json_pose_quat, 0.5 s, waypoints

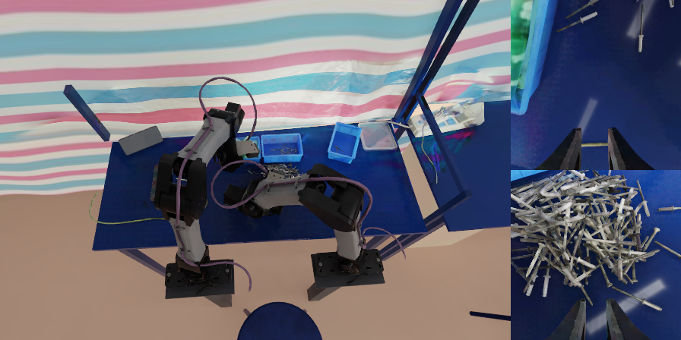R 235 -27 40, 53 -37 -76, -46 -88 11, 13. L 317 117 107, -1 0 -100, -93 -37 1, 17. Camera -172 44 973, 48 -1 -88, -6 -100 -2
{"right": {"position": [0.235, -0.027, 0.040], "rotation": [0.131, 0.915, -0.207, 0.319], "gripper": 0.013}, "left": {"position": [0.317, 0.117, 0.107], "rotation": [0.003, 0.829, -0.559, -0.007], "gripper": 0.017}}

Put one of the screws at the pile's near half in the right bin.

{"right": {"position": [0.242, -0.039, 0.024], "rotation": [0.146, 0.918, -0.206, 0.305], "gripper": 0.015}, "left": {"position": [0.318, 0.117, 0.107], "gripper": 0.018}}
